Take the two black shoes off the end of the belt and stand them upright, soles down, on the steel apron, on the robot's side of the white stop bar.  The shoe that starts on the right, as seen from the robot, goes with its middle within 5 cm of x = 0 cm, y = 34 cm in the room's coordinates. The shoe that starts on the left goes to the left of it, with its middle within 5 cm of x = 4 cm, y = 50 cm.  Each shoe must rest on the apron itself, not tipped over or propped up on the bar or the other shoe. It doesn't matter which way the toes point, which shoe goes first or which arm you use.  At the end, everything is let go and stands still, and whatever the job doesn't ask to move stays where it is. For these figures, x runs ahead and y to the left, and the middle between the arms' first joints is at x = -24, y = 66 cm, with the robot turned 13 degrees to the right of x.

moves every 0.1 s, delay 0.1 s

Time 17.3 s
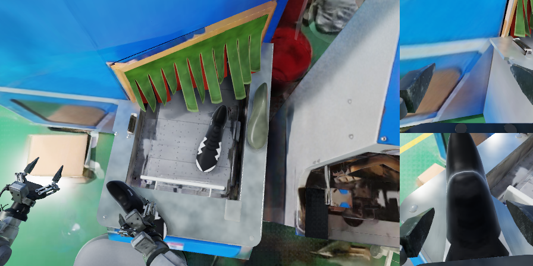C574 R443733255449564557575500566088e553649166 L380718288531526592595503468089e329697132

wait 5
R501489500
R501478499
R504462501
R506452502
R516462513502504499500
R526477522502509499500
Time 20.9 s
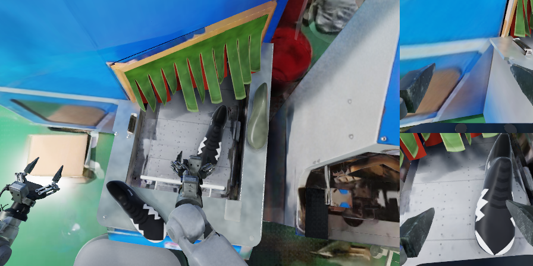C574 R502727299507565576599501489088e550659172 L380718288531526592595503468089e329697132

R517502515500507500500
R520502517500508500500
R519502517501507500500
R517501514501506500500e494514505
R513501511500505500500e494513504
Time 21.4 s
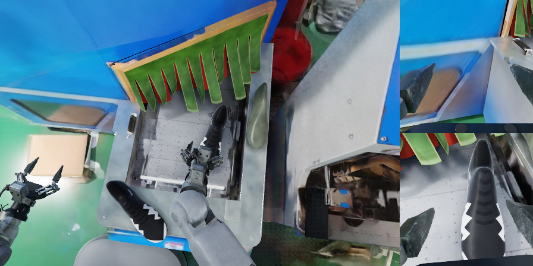C574 R511729307517565574597501477088e547664177 L380718288531526592595503468089e329697132

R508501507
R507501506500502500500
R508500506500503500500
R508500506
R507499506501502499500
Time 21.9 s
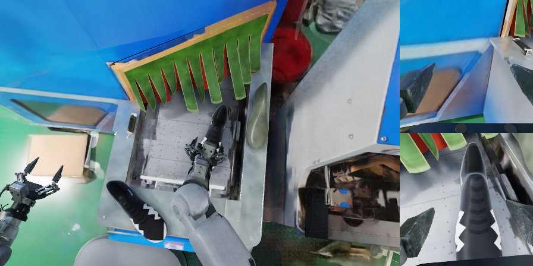C574 R514730309521565573596501472088e546668179 L380718288531526592595503468089e329697132

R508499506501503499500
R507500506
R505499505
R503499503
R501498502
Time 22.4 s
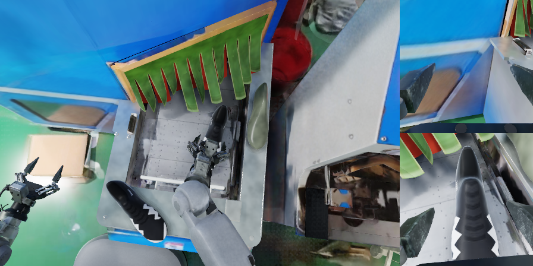C574 R517730311523565573595501469088e545670180 L380718288531526592595503468089e329697132

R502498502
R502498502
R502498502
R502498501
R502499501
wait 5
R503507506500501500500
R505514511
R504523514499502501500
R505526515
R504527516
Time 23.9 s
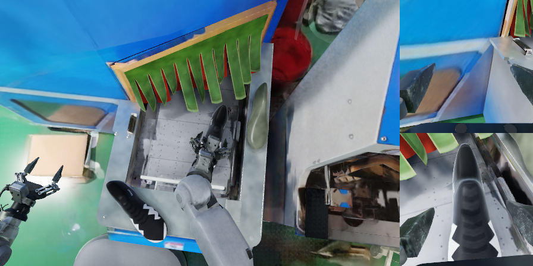C574 R519736316524565572595501468088e542673183 L380718288531526592595503468089e329697132

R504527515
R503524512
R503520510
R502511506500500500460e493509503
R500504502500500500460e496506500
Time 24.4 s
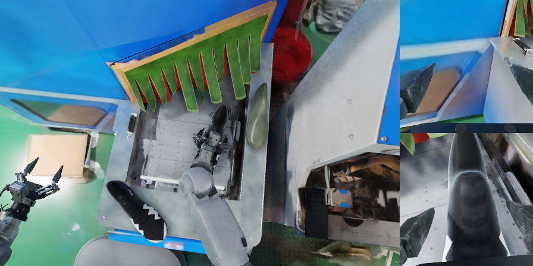C574 R521747323524565572595501467083e538678188 L380718288531526592595503468089e329697132

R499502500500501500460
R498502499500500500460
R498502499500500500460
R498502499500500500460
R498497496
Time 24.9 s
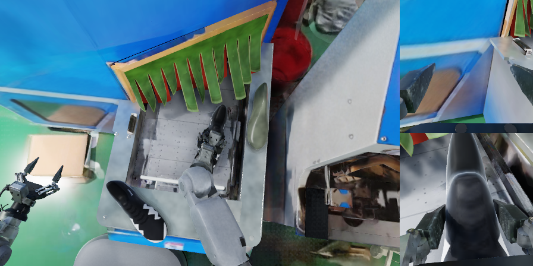C574 R521747323525564572594501467060e537679187 L380718288531526592595503468089e329697132

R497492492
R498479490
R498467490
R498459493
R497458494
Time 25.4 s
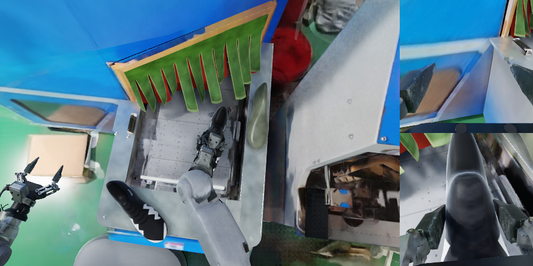C574 R520739318525565571594500466060e540676185 L380718288531526592595503468089e329697132

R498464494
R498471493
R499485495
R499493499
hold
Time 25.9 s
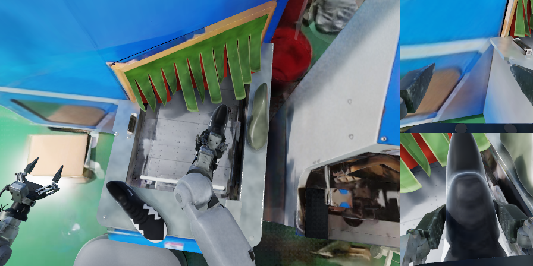C574 R520727316525565572594501467060e544671181 L380718288531526592595503468089e329697132

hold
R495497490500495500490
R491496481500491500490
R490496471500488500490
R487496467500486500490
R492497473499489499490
